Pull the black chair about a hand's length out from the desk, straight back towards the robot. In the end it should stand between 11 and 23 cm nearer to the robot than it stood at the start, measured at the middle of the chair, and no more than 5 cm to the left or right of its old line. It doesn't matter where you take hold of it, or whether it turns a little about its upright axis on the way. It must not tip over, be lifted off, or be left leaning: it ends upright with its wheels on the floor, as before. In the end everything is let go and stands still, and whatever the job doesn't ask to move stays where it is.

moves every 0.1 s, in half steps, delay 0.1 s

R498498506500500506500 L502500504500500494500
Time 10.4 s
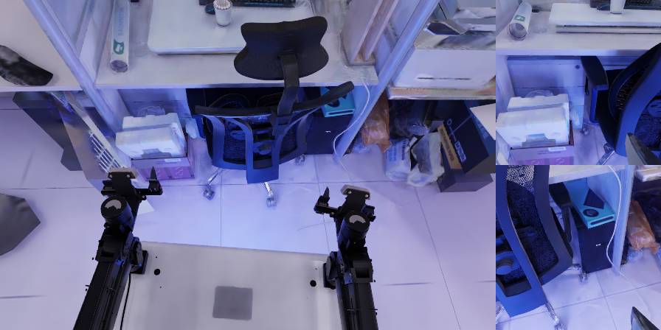C562 R574706337513534593598509483084 L421699352501517599600497500084

R497498510501500510500 L507500509497502490500
R492490525504500522500 L512498521498502478500
R489486537505500532500 L518494529499504466500
R486480553506502546500 L525492540498504452500
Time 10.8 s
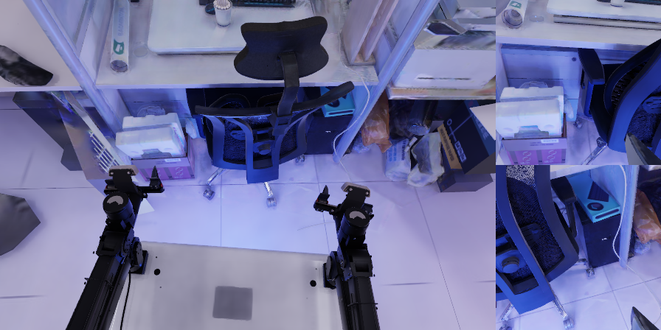C562 R573709341509539592596520482084 L423702355504523597599485500084

R485472565508502555500 L532492550496504444500
R486472579509504565500 L537496559493502434500
R487474587508504572500 L540500567490500427500
R492482599506504580500 L544514575485498419500
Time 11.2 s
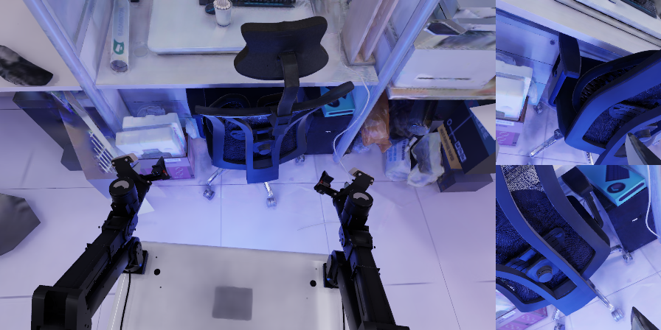C562 R571708354497542591581555478084 L429707365514532594586450504084

R497490609503504584500 L549524580483498415500
R501502614499506588500 L553540584477494412500
R505512618495506593500 L553552586473492408500
R509530618490504595500 L553570582466490406500
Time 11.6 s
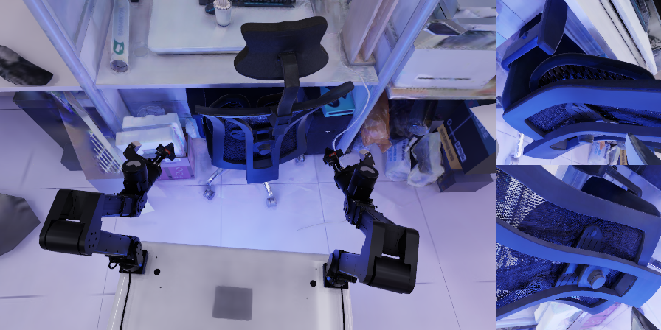C562 R572713375478540589537588470084 L438719381528539588548415522084

R513542615485504593500 L553582580462490407500
R513552609479502592500 L552590576457486411500
R511558605475502590500 L552594570453486414500
R508560598471500587500 L551594564449484418500
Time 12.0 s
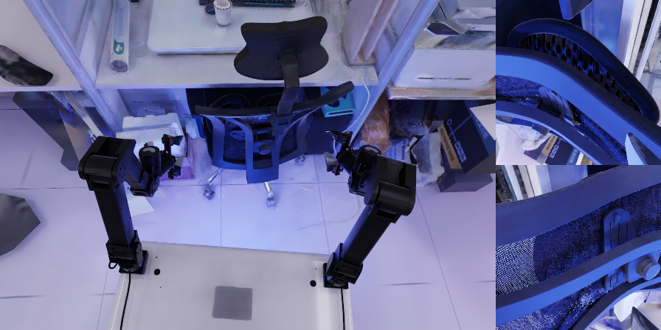C562 R575725397459534585482588456084 L447739396543543579495413550084

R507560592467500585500 L549592560445484420500
R503550586466498579500 L545580559446484428500
R498542580464496573500 L542574553445484434500
R496530571463496563500 L538558549447486442500
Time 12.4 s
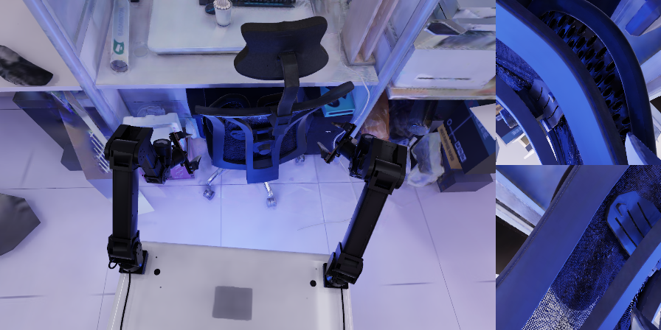C562 R577737415444526579444558441084 L455755409554546570454446570084

R493524561462494557500 L536548545450488448500
R490512551468494547500 L529532538456488457500
R489506541471494540500 L527522532461490463500
R490500529478496528500 L520512520472494474500
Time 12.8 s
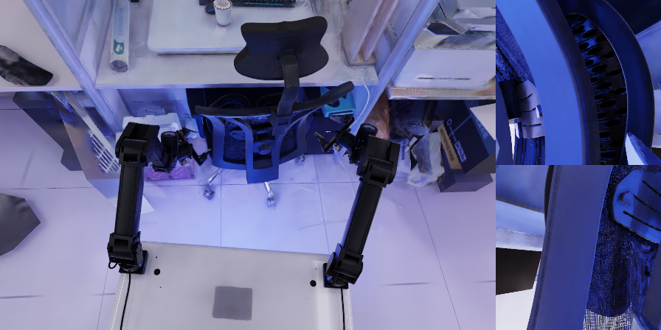C562 R577740426435522572433527431084 L461763418562547563438480576084

R491498517484498519500 L515506511478496482500
R493498509491498511500 L508502503487500491500
R494496502496498504500 L506500498494502495500
R496498500 L504500496
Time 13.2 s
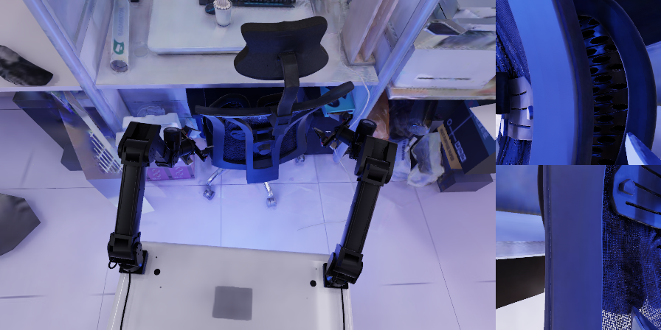C562 R576741429433522571431517429084 L462764420563548560435491576084

R496496500 L504498496
R496496500 L502496498
R496496500 L502496498
R496496500
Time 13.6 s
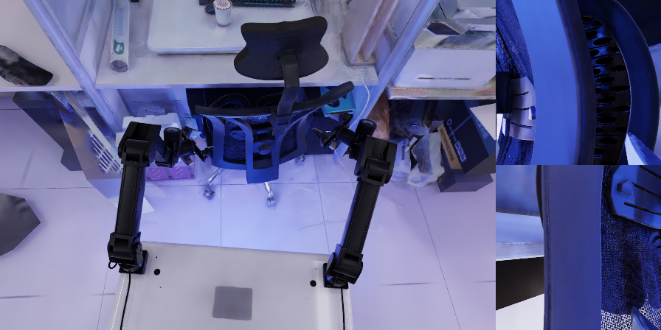C562 R576741429432522570432516429084 L463764419564548560436492576084

R498496500
hold
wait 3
R487500515 L511506513
R472504530 L524516524500498500500
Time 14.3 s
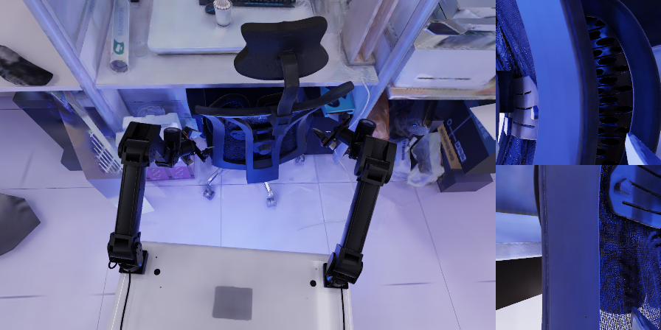C562 R575740429432521570432517429084 L463764420565548559436492576084

R452516546500498500500 L539532537
R442528555 L547548540
R448528552 L541546539
R456524548 L535542535
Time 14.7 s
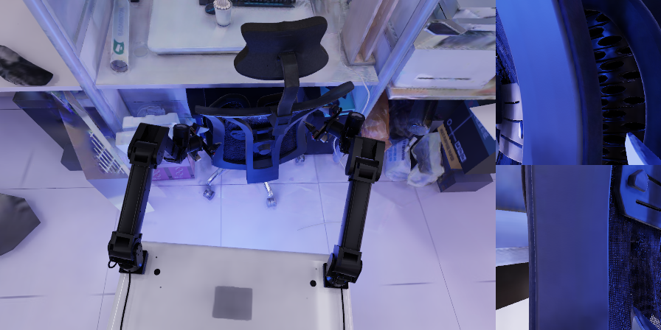C562 R564742439430521568434518427084 L472769428565547559436492576084

R473520536 L524534526
R482518526496504500500 L518526519
R491516515496504500460 L509518511498496502460
R499512508498504500460 L504514506500496502460
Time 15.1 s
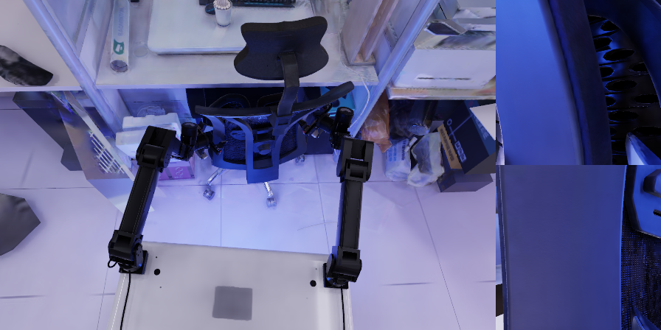C562 R559744444430521568434517427070 L477773432565548559436493577070

R502510504498504500460 L498510504500496502460
R502508500498502500460 L493508507502494504460
R502508498498502500460 L492508505502494504460
R502508494498502500460 L492506503502494504460
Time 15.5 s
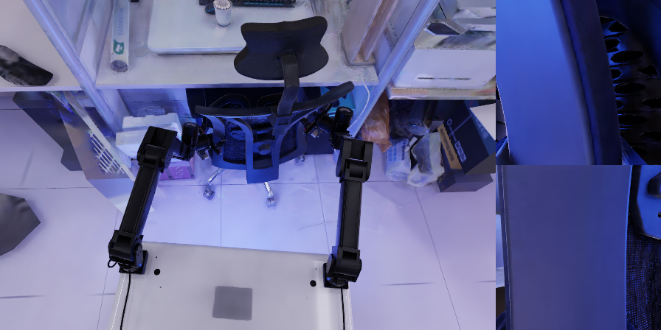C562 R559744445431521569433517428060 L477773431566548558437494577066

R501506492 L492506501502494504490
R501506488 L492504499502494504490
R499506488 L492504499502494504490
R497506488 L492504499
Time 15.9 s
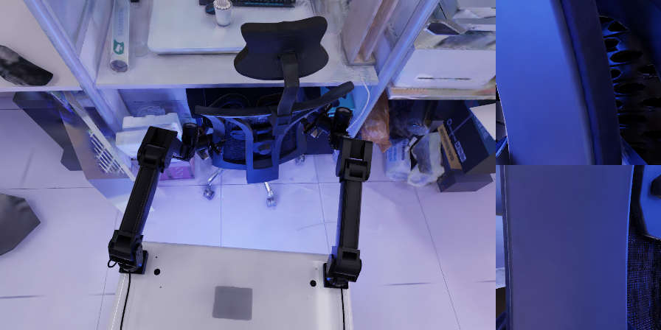C562 R559744445433522571431517430060 L477773431565547559436493576066

R497506486498494502490 L494506498
R497506486498494502490 L494506498
R497506488498494502490 L492506499
R497506486498494502490 L492506499
R497506486498494502490 L494506498
R497506486498494502490 L494506498
R497506486498494502490 L492506499
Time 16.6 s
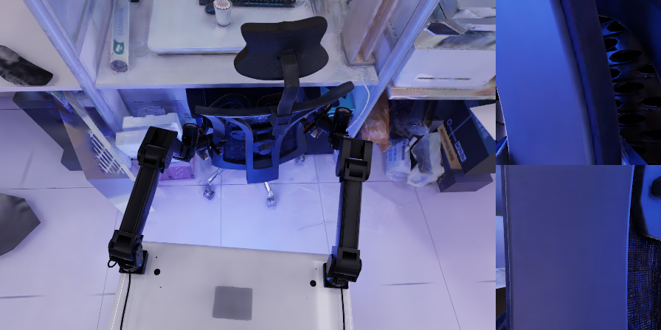C562 R559744445434522571431517430060 L477773431565547559436493576066

R497506486498492502490 L492506499
R497506486498492502490 L492506499
R497506486498492502490 L494506498
R497506486498492502490 L494506498
R497504484498492502490 L494506496
R496504480498494502490 L492504495
R496504478498494502490 L493504493
R496502474498490504490 L493500493500498502490
R496502470498490504490 L495500490
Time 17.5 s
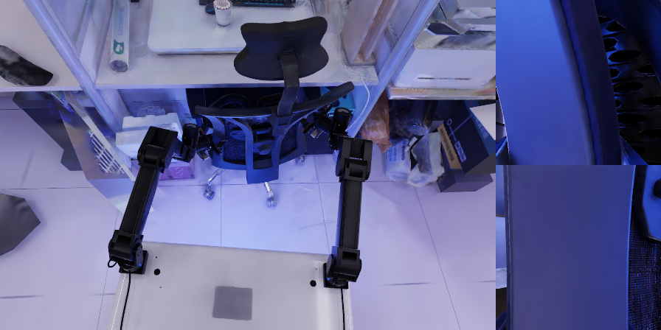C562 R559744445435523573429518432059 L477773431564547560435492576066

R493500468498488504490 L497500488
R493500466500488504490 L497498486
R493498464500488504490 L497498484500502502490
R493496462500488506490 L497496484
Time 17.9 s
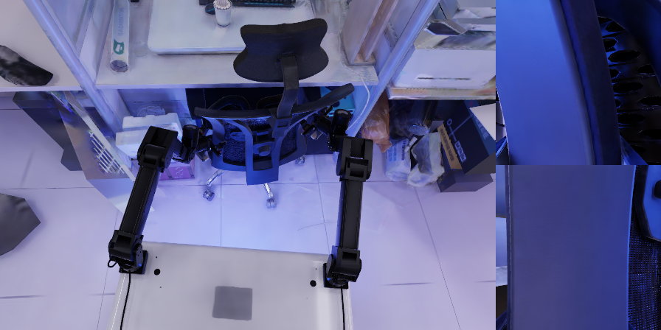C562 R559744442437523574428518433059 L477773429564548560435492576066

R493494462500488506490 L499494482
R493494458500488506490 L498496480
R492496456500488504490 L498494480500504500490
R492494454500486504490 L498494478
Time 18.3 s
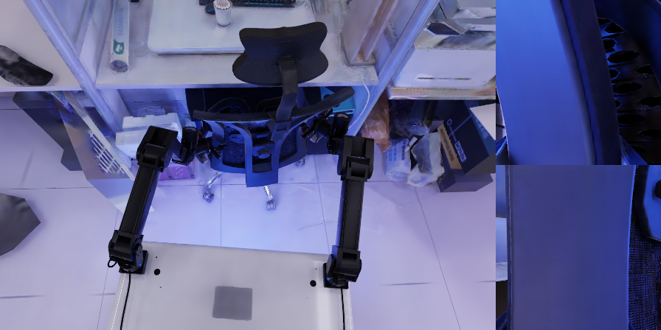C562 R559744439438524575427518434059 L476773426564549559435492576066

R492494452500486506490 L498496474
R492494446500486506490 L500492472502506498490
R492494445500486506490 L500492470502506498490
R494494444500486506490 L500492470502506498490
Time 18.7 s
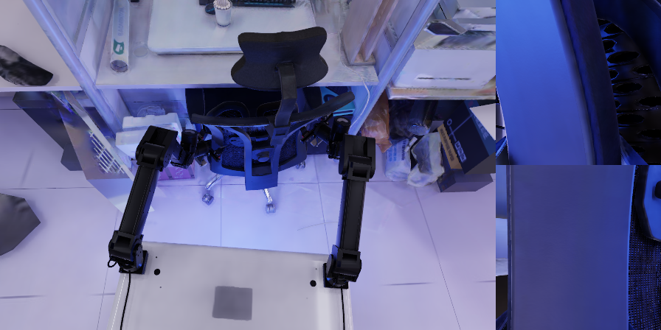C562 R559744434440524576426518435059 L476773422564549559436492577066

R491492443502486506490 L500492470502506498490
R491492443502486506490 L500492470502506498490
R493492442502486506490 L499492468502506498490
R491492443502486506490 L499492468502508498490
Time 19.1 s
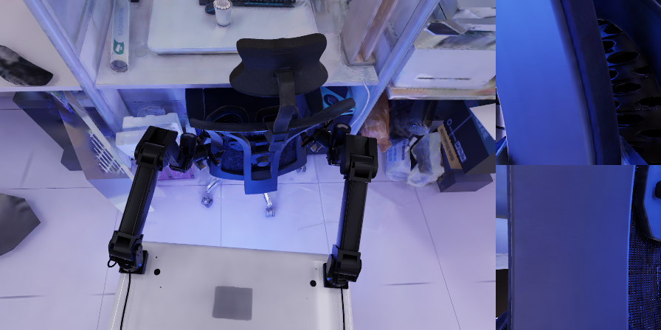C562 R558744427441525577425518437059 L475773417565550558437492577066

R491492443502486506490 L499490468502508496490
R491492443502484506490 L501490468502508496490
R491492443502484506490 L501490466502508496490
R491490441502484506490 L499490466502508496490
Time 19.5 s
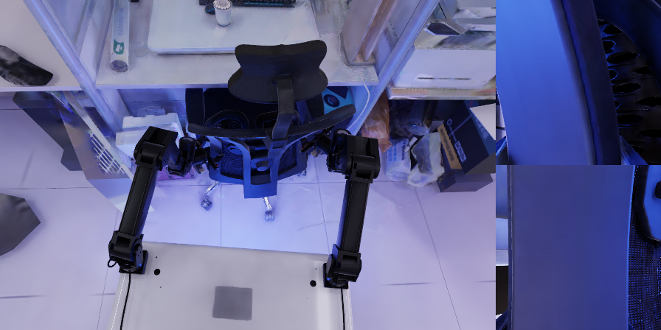C562 R558744422442525578424518438059 L475773413565550557438492578066

R491490441502484506490 L501490466504508496490
R491490441502484506490 L501490466504508496490
R491490441505484508490 L501488466502508496490
R491488441505484508490 L501488464502508496490
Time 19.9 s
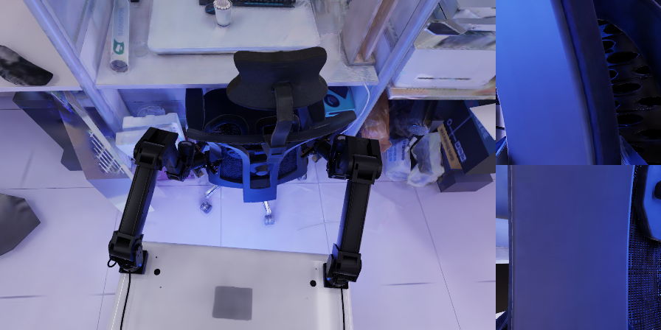C562 R558744415443525579423518439059 L474773408566550556439492579066

R491488441504484506490 L501488464502508496490
R491488441502484506490 L501488464504508496490
R491488441504484506490 L501488464504508496490
R491488441504484506490 L501488464504508496490
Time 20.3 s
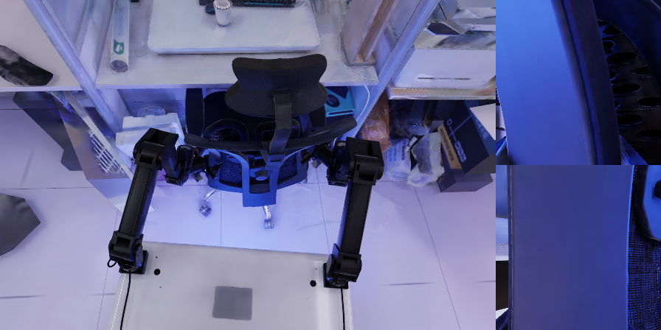C562 R558744409444525579422517440059 L474773403566550556440492579066

R489488443504484506490 L501488466504508496490
R490488453504484506490 L502488474504508496490
R492486454504484506490 L502486478504508496490
R490486455504484506490 L502486478504508496490
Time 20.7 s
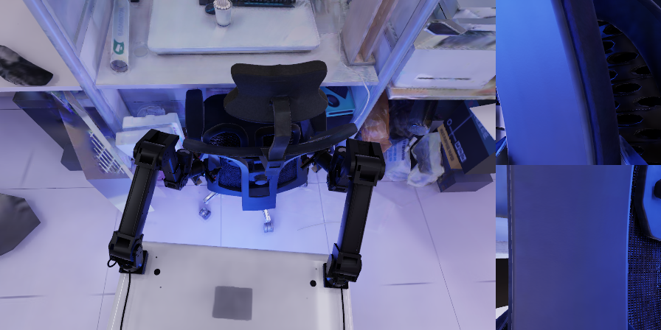C562 R558744405445525580422517440059 L474773399567550555440492580066

R490488453504484506490 L502488476504508496490
R491486461504484506490 L503488482504508496490
R491486463504484506490 L503486482504508494490
R491486461504484506490 L502486480504508494490
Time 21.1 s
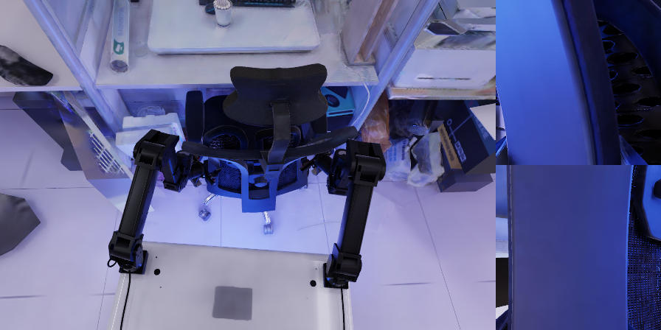C562 R557744403445525580421517441059 L474773397567550555441492580066

R491486467506482505490 L503486486504508496490
R492486477506482505490 L504486496504508496490
R492486481506482505490 L504486498504508496490
R492486479504482506490 L504488496504508496490
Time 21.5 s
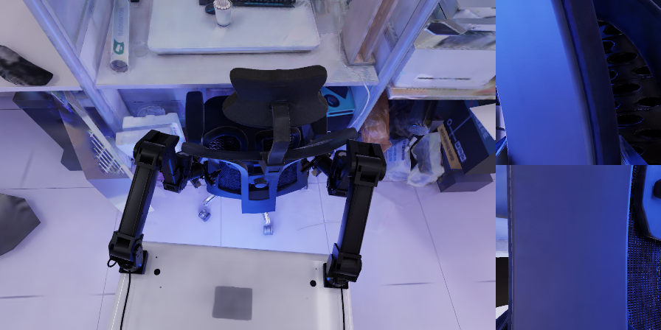C562 R557744402445525580421517441059 L474773396567551554441492580066

R492486479504482506490 L504488496504508494490
R492488479504482506490 L504488496504508494490
R492488479504484506490 L504488494504508496490
R492488479504484506490 L504488494504508494490
R492488479504484506490 L504488496504508494490
R492486479504484506490 L504486496504508494490
R492486479504484506490 L504488494504508494490
R492488479504484506490 L504488494504508494490
R492488479504484506490 L504488496504508494490
R492488479504484506490 L504488496504508496490
R492488479504484506490 L504488494504508494490
R495492488504484506526 L502492498504508494519
R498496500504484506526 L502496502504508494519
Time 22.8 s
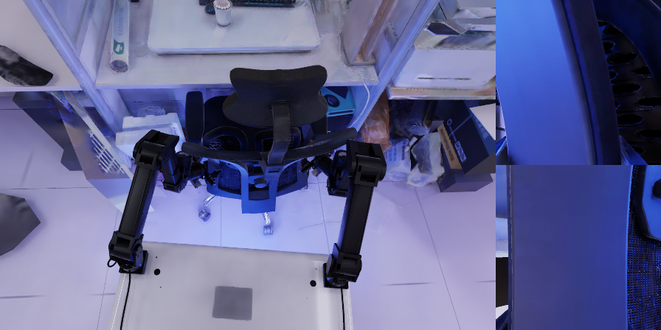C562 R557743401443524579422516439063 L474773396568550554442492581068

R502500502504488504521 L500498500504504496516
R502512502 L496510498
R515508481 L483502485
R527502466 L470492476
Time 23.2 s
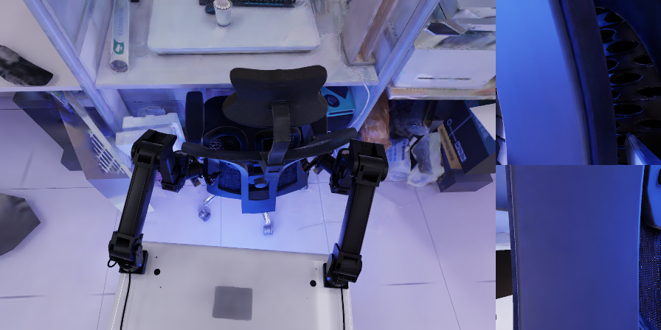C562 R558743401438521576426516435083 L473772395571547552444493582083

R542492448 L454476472
R547482442 L447464470
R542482446 L451468470
R535486455 L460476473
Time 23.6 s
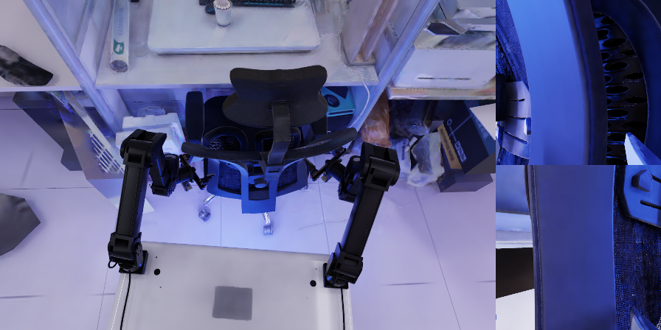C562 R567740391439522577425515436083 L463765388571547553443494582083

R516494473 L479488486
R505500488 L492498497
R498504496 L498504502
R500504496 L500506502
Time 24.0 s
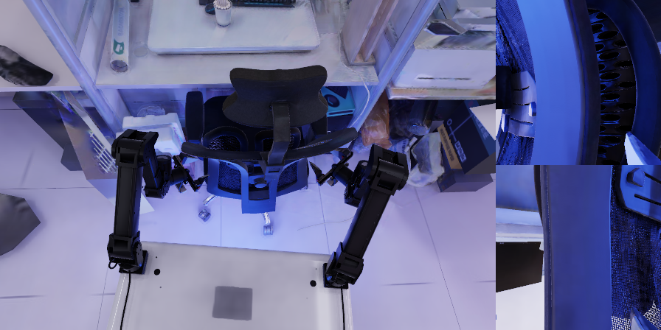C562 R569739388439521576425516436083 L461763386571547553443493582083

R500504496 L500506502
R500504496 L500506500
L498506500
L498506500
L498504500
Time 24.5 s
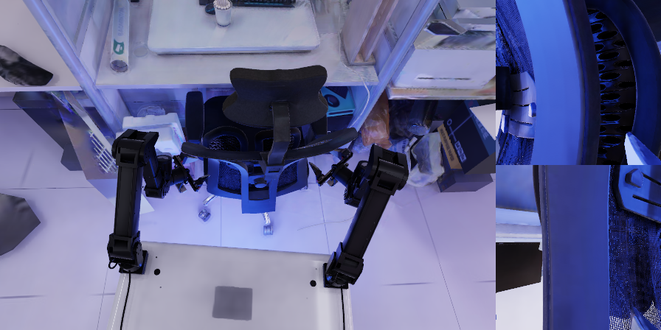C562 R569739388439521576425516436083 L461763387570547553443492582083

hold
hold
hold
hold
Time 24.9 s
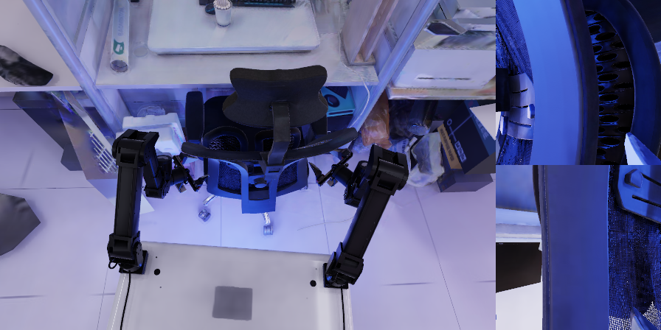C562 R569739388439521576425516436083 L460764387570547554443492582083

hold
hold
hold
hold
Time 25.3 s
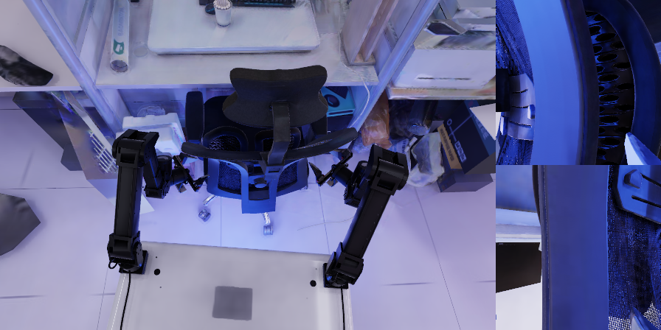C562 R569740388439521576425516436083 L460764387570547554443492582083

hold
hold
hold
hold
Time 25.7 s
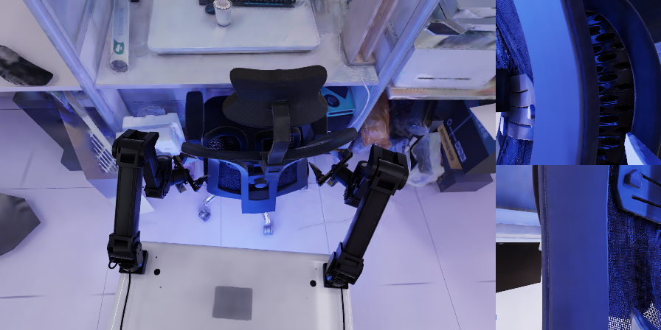C562 R569740388439521576425516436083 L460764387570547554443492582083

hold
hold
hold
hold
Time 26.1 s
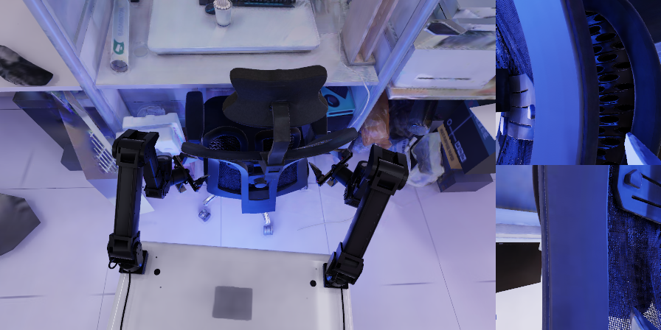C562 R569740388439521576425516436083 L460764387570547554443492582083

done
